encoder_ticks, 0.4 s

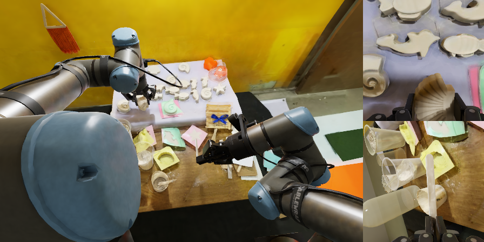R joints -60 -87 -147 -5 133 54, 317 -50 164, 0 77 -64, -21 -63 -75, 8. L joints -91 -117 -93 -62 91 -1, 625 150 96, 0 0 -100, 0 -100 0, 47. Camera 128 33 732, 52 -6 -85, -11 -99 0
1366,1059,373,1990,3564,2659,8,1014,722,993,1339,3082,2038,47

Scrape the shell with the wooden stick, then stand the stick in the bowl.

1397,1055,370,2013,3523,2742,8,1014,722,993,1339,3082,2038,8
